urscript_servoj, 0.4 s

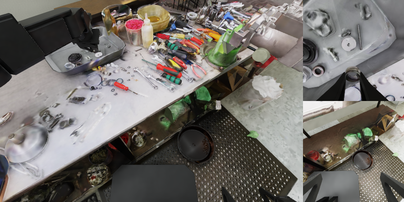R joints 73 3 -5 -136 -5 1 13, 180 -224 75, 77 -1 -64, -1 -100 0, 99. L joints 66 -31 -76 57 76 27 -65, 725 283 82, 25 3 -97, 3 -100 -2, 23. Torso joints 17. Base. Camera 216 25 504, 49 -1 -87, 0 -100 1
servoj([1.2742, 0.0443, -0.0845, -2.3820, -0.0947, 0.0174, 0.2325]) # right
rq_move(2) # right
servoj([1.1503, -0.5419, -1.3287, 1.0026, 1.3262, 0.4691, -1.1260]) # left
rq_move(197) # left
set_torso([0.017])
set_base([0.000, 0.000, 0.0000])

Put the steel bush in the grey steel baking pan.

servoj([1.1194, -0.4145, -1.2920, 0.7115, 1.3398, 0.4235, -1.0140]) # left
rq_move(226) # left
set_base([0.000, 0.000, -0.0008])
